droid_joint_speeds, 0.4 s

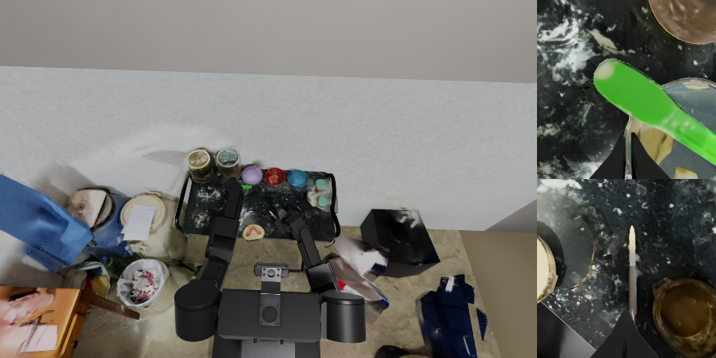R joints -19 3 21 -93 -13 18 80, 457 -41 73, 41 28 -86, 64 -76 6, 0. L joints 45 1 -9 50 12 49 -74, 604 210 57, 28 7 -96, 65 -75 14, 4. Camera -118 10 1331, 54 1 -84, 4 -100 1

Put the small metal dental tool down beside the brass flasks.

[-0.01, 0.01, 0.01, 0.01, -0.04, -0.02, 0.02, 1.00, 0.00, 0.01, 0.00, 0.00, -0.02, 0.00, 0.00, 1.00]
